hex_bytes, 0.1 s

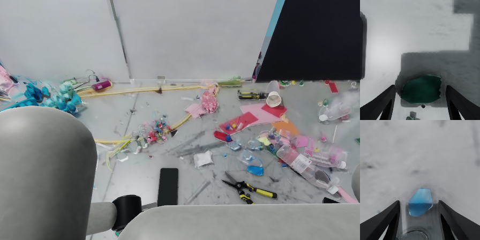R 488 661 137, -21 97 14, 57 1 82, 45. L -81 660 141, 16 99 3, 19 0 -98, 58. Base. Camera 676, 0 72 69, 100 0 0

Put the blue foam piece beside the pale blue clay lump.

88F7E671882080C7AA7448828196F07F883380E54F800800800
